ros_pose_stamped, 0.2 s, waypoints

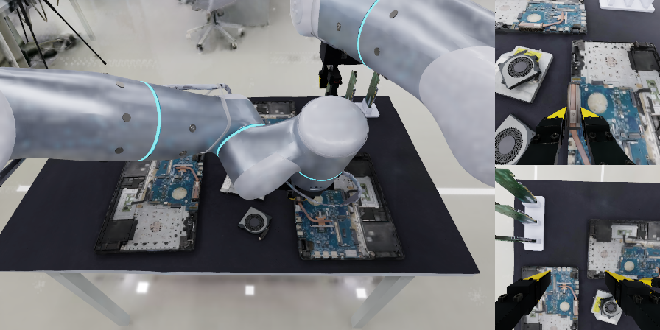R 786 -214 207, 0 0 -100, -100 3 0, 83. L 550 -120 59, 35 -1 -94, -5 -100 0, 19. Camera 110 11 679, 67 0 -74, -4 -100 -3
right_pose: {position: {x: 0.7858, y: -0.2136, z: 0.2070}, orientation: {x: 0.696, y: -0.718, z: 0.002, w: 0.000}}
right_gripper: {position: 0.0833}
left_pose: {position: {x: 0.5499, y: -0.1195, z: 0.0588}, orientation: {x: 0.984, y: -0.025, z: 0.177, w: 0.003}}
left_gripper: {position: 0.0191}

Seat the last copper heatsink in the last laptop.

right_pose: {position: {x: 0.7858, y: -0.2134, z: 0.2069}, orientation: {x: 0.697, y: -0.718, z: 0.001, w: 0.001}}
right_gripper: {position: 0.0846}
left_pose: {position: {x: 0.5490, y: -0.1210, z: 0.0430}, orientation: {x: 0.984, y: -0.024, z: 0.177, w: 0.004}}
left_gripper: {position: 0.0000}
